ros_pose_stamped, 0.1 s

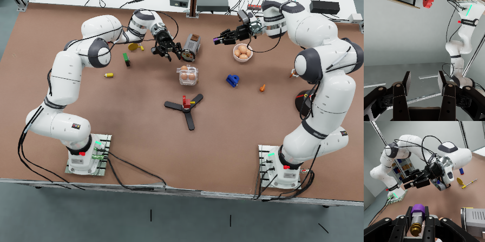R 542 -129 275, -26 94 -24, 89 13 -44, 27. L 424 80 270, -88 -47 10, 44 -87 -23, 50. Camera -302 10 1276, 36 1 -93, 6 -100 1
right_pose: {position: {x: 0.5420, y: -0.1294, z: 0.2748}, orientation: {x: -0.611, y: -0.495, z: -0.249, w: 0.565}}
right_gripper: {position: 0.0266}
left_pose: {position: {x: 0.4244, y: 0.0799, z: 0.2702}, orientation: {x: 0.625, y: 0.239, z: -0.737, w: 0.095}}
left_gripper: {position: 0.0500}

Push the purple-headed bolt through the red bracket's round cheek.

right_pose: {position: {x: 0.5394, y: -0.1300, z: 0.2791}, orientation: {x: -0.612, y: -0.496, z: -0.249, w: 0.563}}
right_gripper: {position: 0.0001}
left_pose: {position: {x: 0.4289, y: 0.0768, z: 0.2822}, orientation: {x: 0.607, y: 0.251, z: -0.746, w: 0.109}}
left_gripper: {position: 0.0497}
